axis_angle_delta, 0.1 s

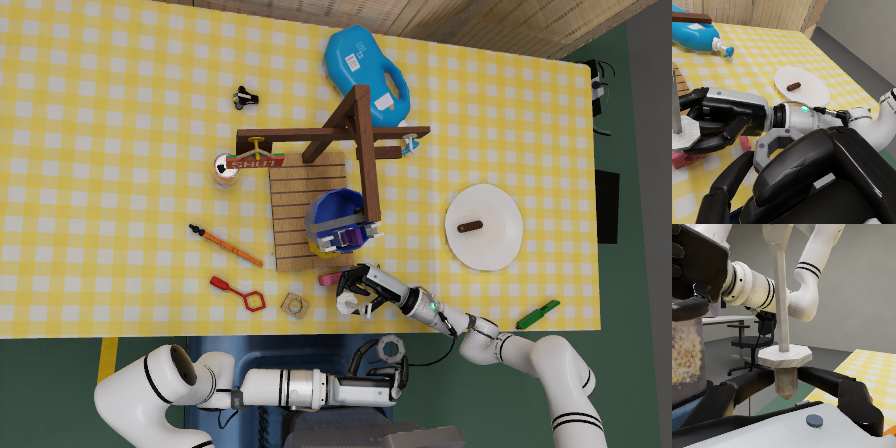R 282 16 135, -53 83 19, 84 54 1, 16, tips -7 80 131, -5 121 138, -14 89 85, -32 88 81, -51 93 79. L 201 -56 197, 64 -61 -47, -52 -79 32, 49, tips 13 62 135, 15 131 143, 20 86 84, 37 87 77, 56 94 73. Camera 347 258 1032, 10 -25 -96, -1 -97 25

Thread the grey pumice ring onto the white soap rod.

right position: -0.2 2.2 0.4; rotation: -0.85 0.18 0.50 2.9; gripper: 0.0; thumb: 0.0 -0.1 0.0; index: 0.0 -0.1 0.0
left position: -0.4 -0.4 3.7; rotation: -0.41 -0.02 -0.91 6.0; gripper: 0.0; thumb: 0.0 0.0 0.0; index: 0.0 0.0 0.0
